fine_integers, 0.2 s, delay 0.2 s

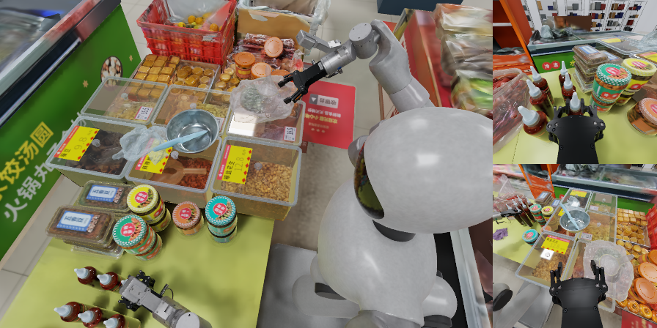R 255 -434 400, 75 28 -59, 36 -93 1, 71. L 588 191 174, 90 -25 -34, -27 -96 0, 27. Camera 245 245 992, 11 -54 -84, -98 -21 1
25502,-43425,40036,-26260,-5019,-13302,7060,58845,19060,17368,24357,-3372,17017,2700

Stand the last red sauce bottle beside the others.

25502,-43425,40036,-26260,-5019,-13302,7060,58866,19021,17361,24357,-3372,17017,4216
